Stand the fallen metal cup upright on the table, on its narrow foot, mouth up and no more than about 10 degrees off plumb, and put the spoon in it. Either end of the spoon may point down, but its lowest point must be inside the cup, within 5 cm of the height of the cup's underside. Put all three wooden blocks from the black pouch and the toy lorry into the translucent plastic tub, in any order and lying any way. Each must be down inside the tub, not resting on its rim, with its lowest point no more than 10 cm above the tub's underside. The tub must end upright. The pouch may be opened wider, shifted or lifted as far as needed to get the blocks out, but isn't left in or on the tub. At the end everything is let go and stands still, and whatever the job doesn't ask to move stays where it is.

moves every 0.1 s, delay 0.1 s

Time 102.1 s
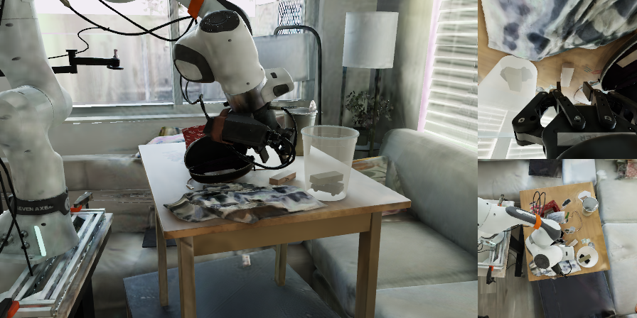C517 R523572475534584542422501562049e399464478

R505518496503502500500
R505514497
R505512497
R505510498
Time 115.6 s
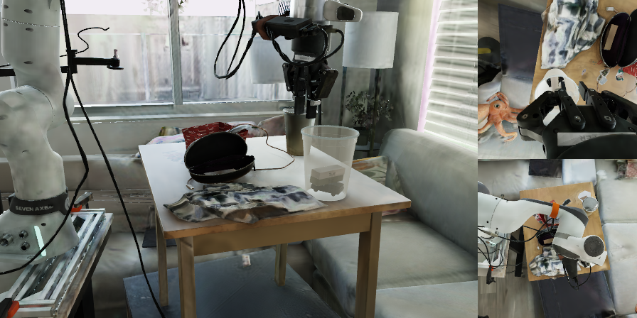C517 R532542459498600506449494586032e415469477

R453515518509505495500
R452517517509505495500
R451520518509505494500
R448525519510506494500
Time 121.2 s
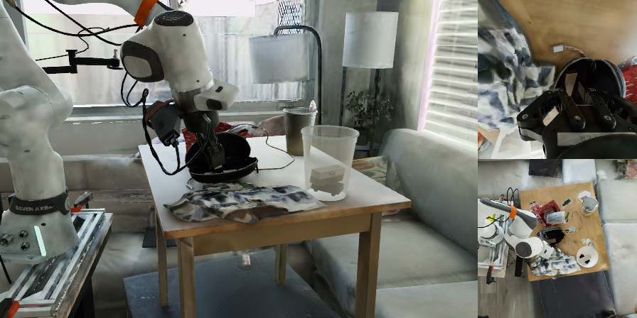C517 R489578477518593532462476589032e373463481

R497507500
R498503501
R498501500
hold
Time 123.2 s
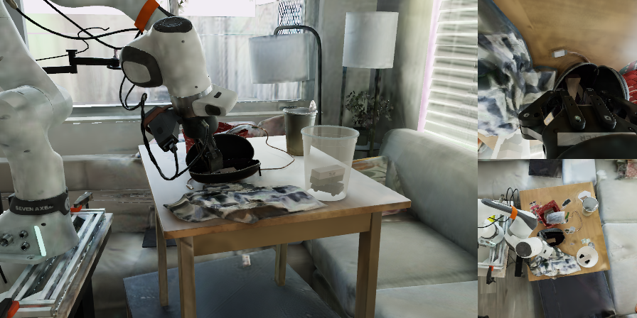C517 R488580477518593532462477589027e373463481

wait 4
R500489499
R501479497
R509465494499500501490
R519452490498500500490
R534441487496500501490
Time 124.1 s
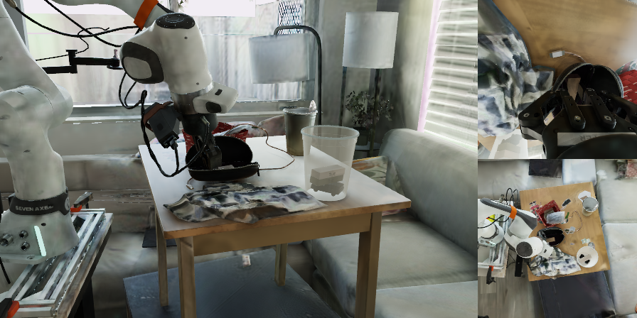C517 R488576477516593532460476589027e373463481

R545436485495499501490
R554435484494499502490
R560439483493499504490
R564444483492498505490
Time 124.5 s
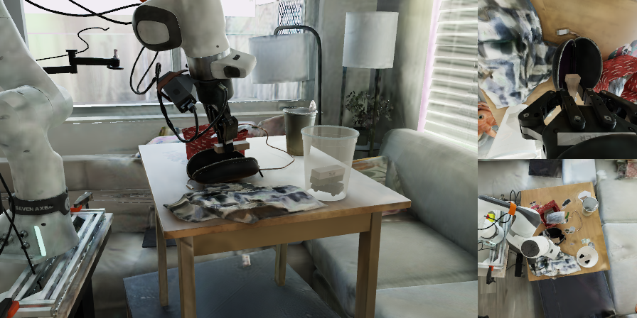C517 R498558473514595528458480589027e377463481

R567447482491497506490
R571451480490497506490
R573453479489496507490
R571461480489496507490
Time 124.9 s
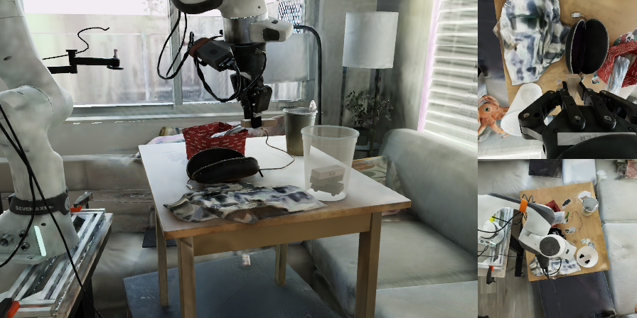C517 R513545468507598519455486588027e391463480

R568469481490496507490
R564475482490497506490
R559483483490497505490
R553487485491497504490
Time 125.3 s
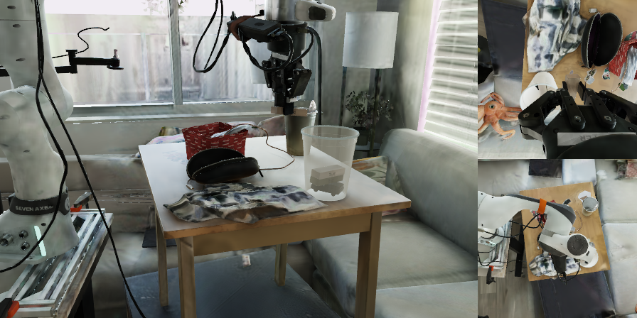C517 R528540462499600509450492586027e409467478

R546490489492498504490
R540491492493498503490
R535490494494498502490
R527488498496499500490
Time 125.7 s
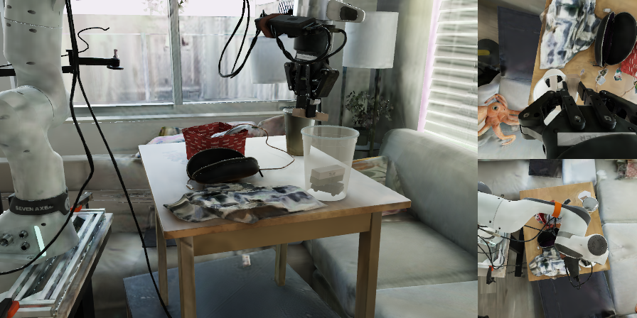C517 R537541458493600502448495585027e421471477

R524488499497499499490
R521488500497499499490
R520489500496499499490
R520490501496499499490
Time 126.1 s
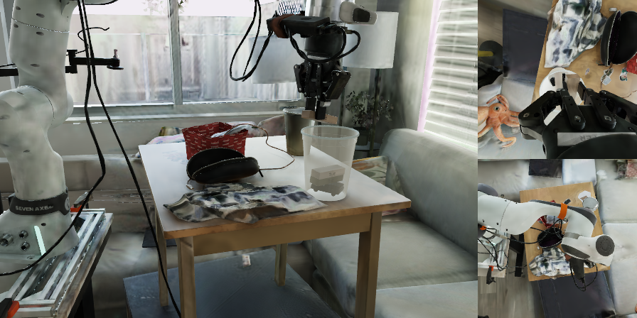C517 R540542456492600499447496585027e427474476

R520491501496498500490
R519491501497498500490
R518490502
R516489503
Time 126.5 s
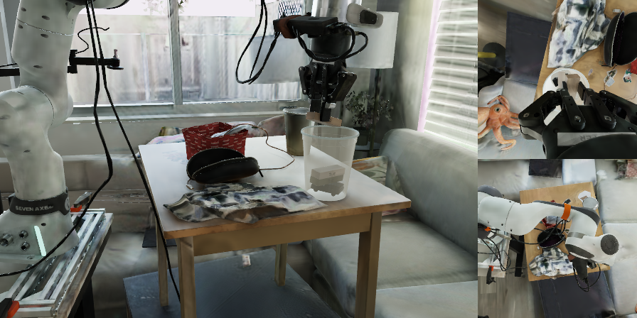C517 R542543456490599497446497584027e430476476

R513488504
R512487504499499497490
R511487504499499497490
R509488504
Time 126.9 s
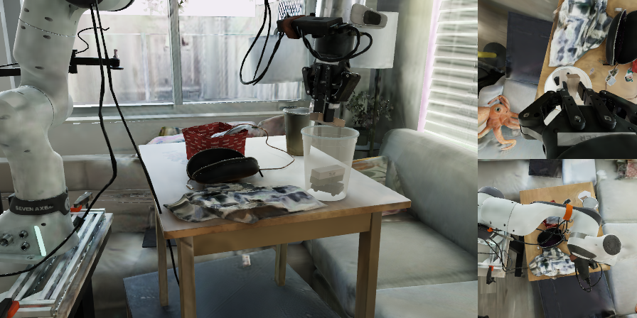C517 R544542456491600496446498584027e431477476

R506492503
R504496501
hold
hold
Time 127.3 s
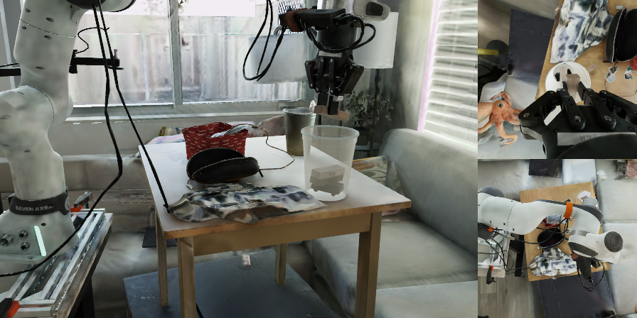C517 R545539457492600496445499584027e432478477

hold
hold
hold
hold
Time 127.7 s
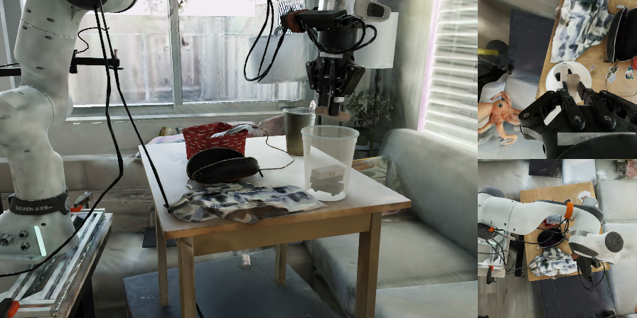C517 R546540456492600496445499584026e432478477

R499510500
R499519500
R499531500
R500538499
R499536499
R499532499
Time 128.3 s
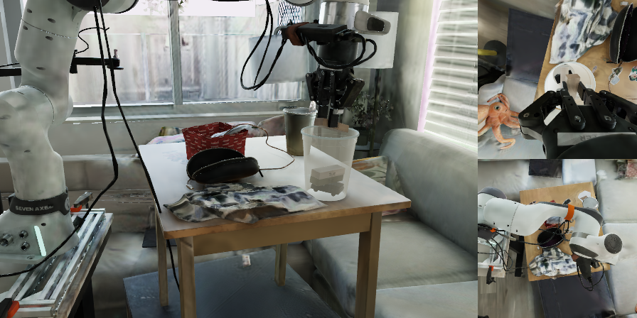C517 R546548457491599496445498583026e433478477

R498525499
R498520499
R498516499
R498514499
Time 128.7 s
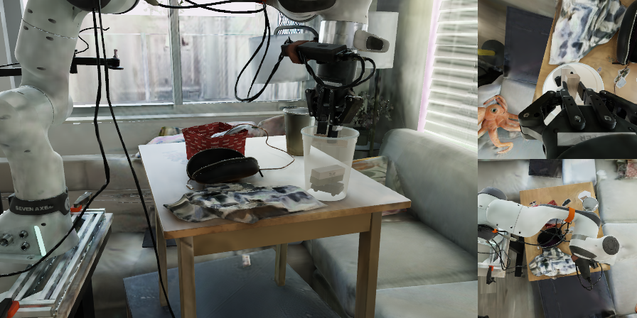C517 R546555457490599496445498583026e433479477

R498513499
R498513499
R498513499
R498513499
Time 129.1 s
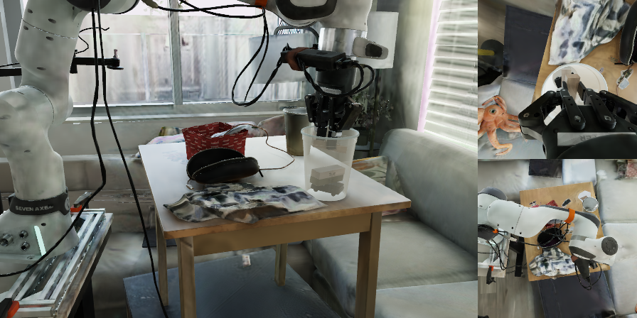C517 R546557457491599496445498583026e433479477

R499510499
R499507499
R499505499
R499505499
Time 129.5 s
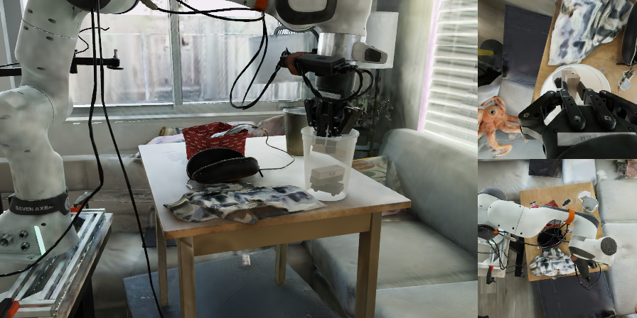C517 R546559457491599496445498583026e433479476

R499504499
R498503499
R497501499500501499514
R496499500500501499507
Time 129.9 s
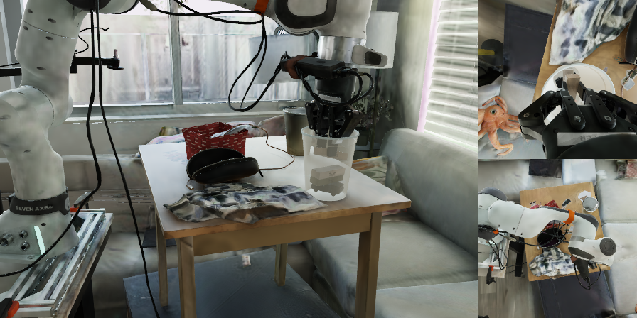C517 R546561456492600496445499584026e433479476

R497497501500500500507
R497497501
R498498501
R499500500
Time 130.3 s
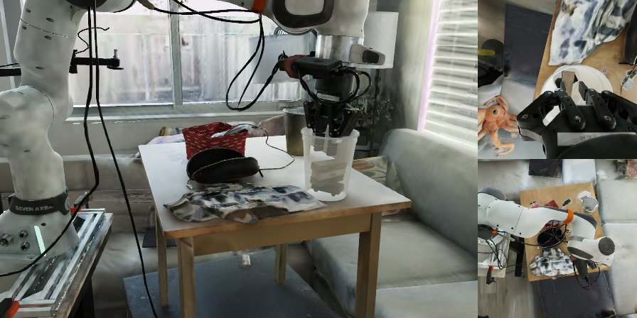C517 R546560456493600496446500584033e432478476

hold
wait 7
R501490500
R502479501
R500459502
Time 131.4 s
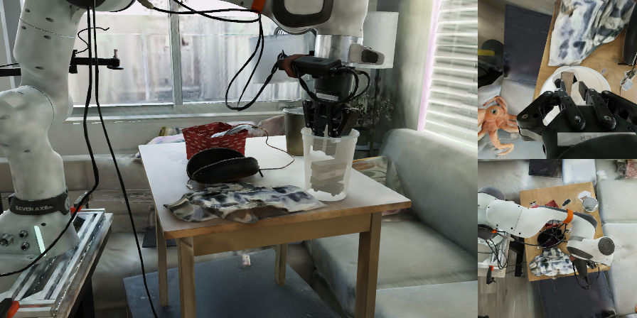C517 R545559456492600496446499584033e431477476

R498444504
R488449505
R481461505
R477475505
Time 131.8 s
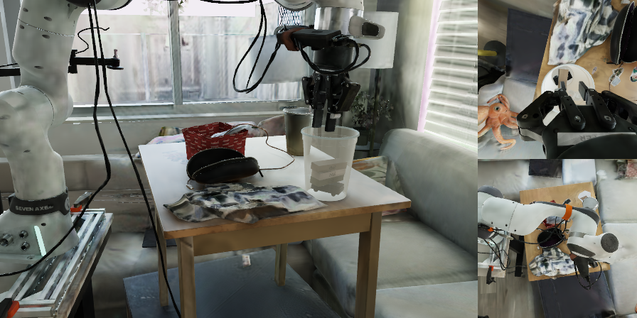C517 R543545457492600496446499584033e429476477

R476485504
R477491504
R482495504
R484496503
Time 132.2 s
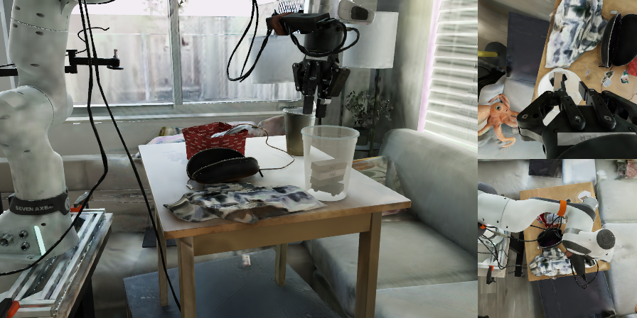C517 R539541458492600496446499584033e425473477

R485497503
R486496503
R486496503
R486495503
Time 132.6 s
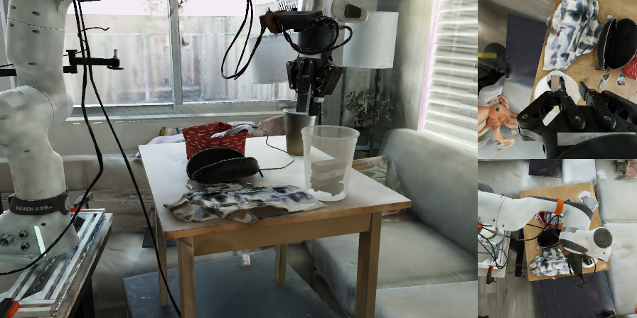C517 R535540459491600496445499584033e422471478

R486495503
R489496503
R492497502
R494499502
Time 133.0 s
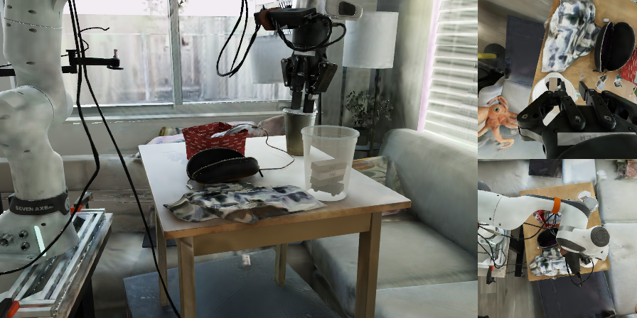C517 R533539459491600496445499584033e419470478

R496500501
R497500501
R497499501
R498499501
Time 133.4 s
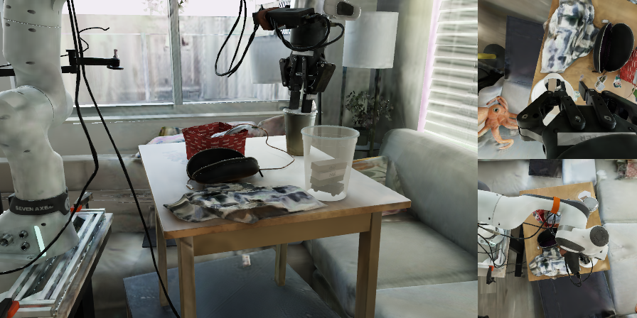C517 R532539459491599496445499584033e419470478

hold
hold
hold
R502501500
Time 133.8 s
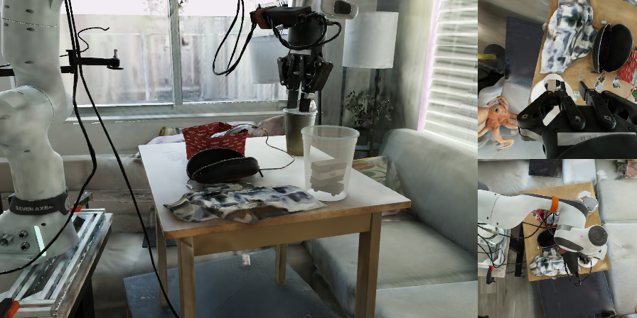C517 R531538459492600496446499584033e418470478

hold
hold
hold
hold
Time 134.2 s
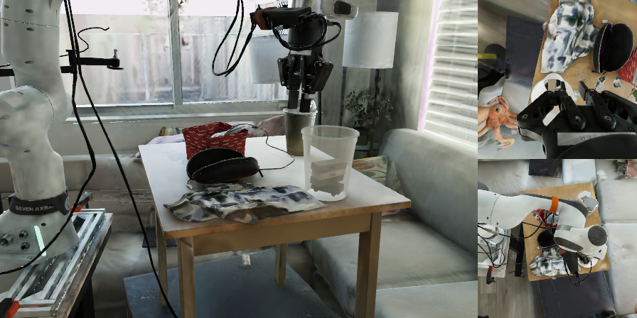C517 R532539459492600496446499584033e417469478

hold
hold
hold
hold
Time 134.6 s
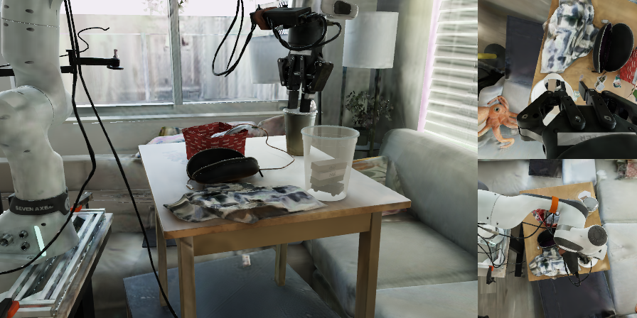C517 R532539459492600496446499584033e417469478

hold
hold
hold
hold
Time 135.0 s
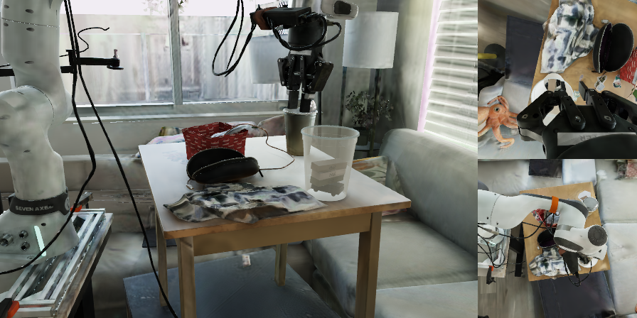C517 R532539459492600496446499584033e417469478

hold
hold
hold
hold
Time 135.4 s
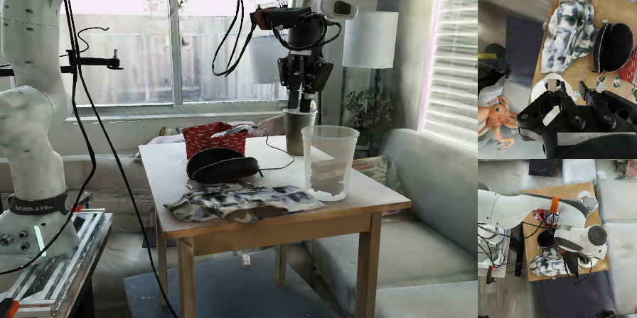C517 R532539459492600496446499584033e417469478

done
